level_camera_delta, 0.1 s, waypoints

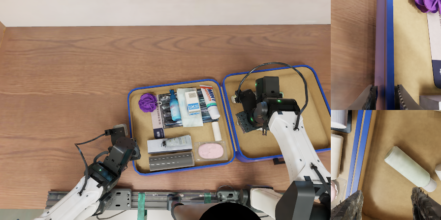R 272 795 245, -1 98 17, 93 -6 35, 47. L -142 870 189, 16 75 64, 94 -31 12, 15. Camera 914, -2 94 34, 100 2 0

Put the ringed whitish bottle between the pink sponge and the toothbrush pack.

R530498505500475504499 L500501499500499499493
